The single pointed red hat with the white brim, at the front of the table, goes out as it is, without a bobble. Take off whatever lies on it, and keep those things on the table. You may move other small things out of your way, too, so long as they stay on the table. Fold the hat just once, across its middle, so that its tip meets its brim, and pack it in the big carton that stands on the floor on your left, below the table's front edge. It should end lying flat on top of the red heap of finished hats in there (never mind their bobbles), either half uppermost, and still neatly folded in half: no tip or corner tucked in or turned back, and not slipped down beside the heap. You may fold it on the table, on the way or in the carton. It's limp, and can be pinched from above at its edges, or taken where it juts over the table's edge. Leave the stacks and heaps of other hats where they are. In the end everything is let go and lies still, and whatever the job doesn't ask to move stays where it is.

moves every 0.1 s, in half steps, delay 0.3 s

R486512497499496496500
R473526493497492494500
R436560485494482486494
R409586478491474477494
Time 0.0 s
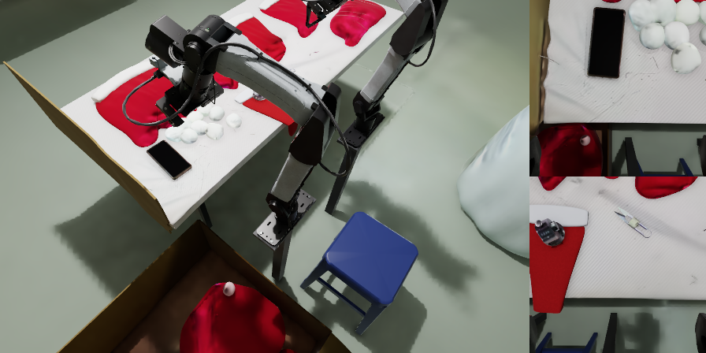C557 R538631484463589526561502580098 L450631377463589526561502579098

R391606474490470470492
R388612474490470468495
R385612474491468469492
R384610472493468470494
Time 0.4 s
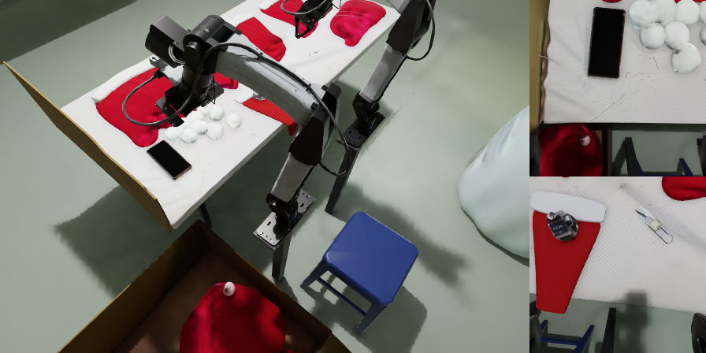C557 R526640481467593517549501587092 L450631377463589526561502579098

R382598477494466475492
R380584479497466480495
R402556488501472487500
R428538491501478493500
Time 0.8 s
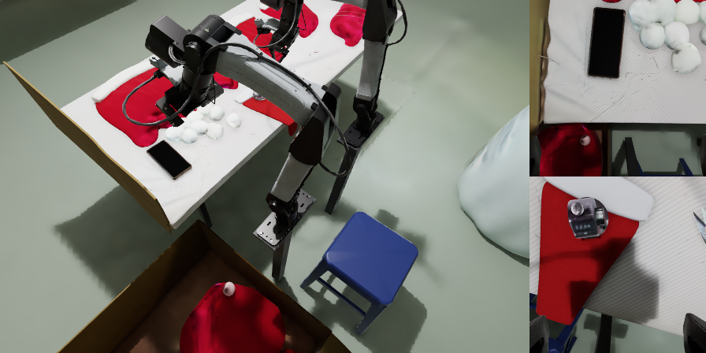C557 R508662475485599503531502595082 L450631377463589526561502579098

R459510499503486497500
R477494503504492501500
R486488503504496501500
R487488501
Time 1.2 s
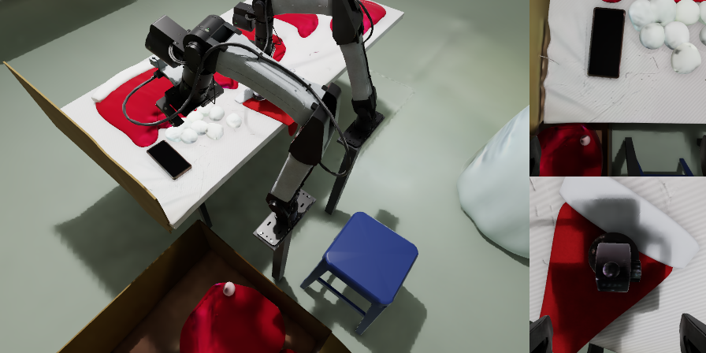C557 R493675472494600499518502598079 L450631377463589526561502579098

R487490501
R489494500
R493498499
R497498500
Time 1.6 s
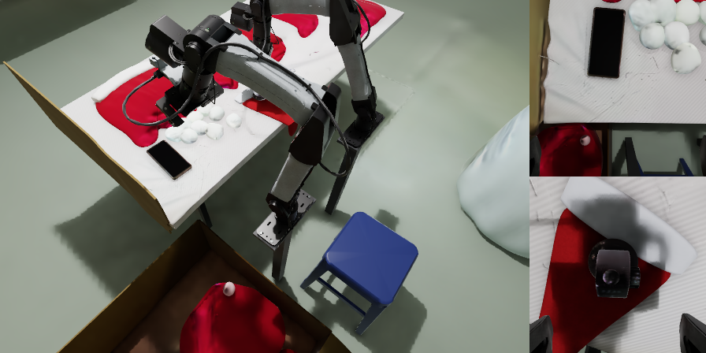C557 R492674473494600499517502599079 L450631377463589526561502579098

hold
hold
hold
hold
